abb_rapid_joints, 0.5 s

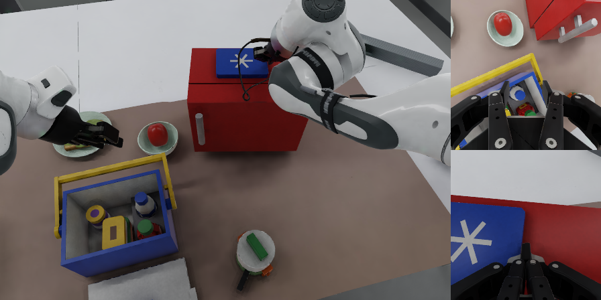R joints 17 10 -5 -98 -16 142 30, 737 -267 306, 59 -5 -81, -12 -99 -3, 0. L joints -49 -8 27 -113 -20 123 11, 557 174 300, 20 -41 -89, -38 -87 32, 51. Camera 135 9 834, 54 -13 -83, -23 -97 0
T_ROB_R: MoveAbsJ [16.6,10.4,-5.3,-98.2,-16.1,141.9,30.2], vmax, fine, tool0;
T_ROB_R: g_MoveTo 0.3;
T_ROB_L: MoveAbsJ [-48.8,-7.7,27.0,-112.9,-19.7,123.2,10.8], vmax, fine, tool0;
T_ROB_L: g_MoveTo 50.8;

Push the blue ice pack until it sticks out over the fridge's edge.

T_ROB_R: MoveAbsJ [21.1,19.3,-4.2,-85.3,-19.5,134.8,36.6], vmax, fine, tool0;
T_ROB_R: g_MoveTo 0.0;
T_ROB_L: MoveAbsJ [-47.3,4.0,31.8,-104.1,-46.5,120.9,18.5], vmax, fine, tool0;
T_ROB_L: g_MoveTo 50.2;
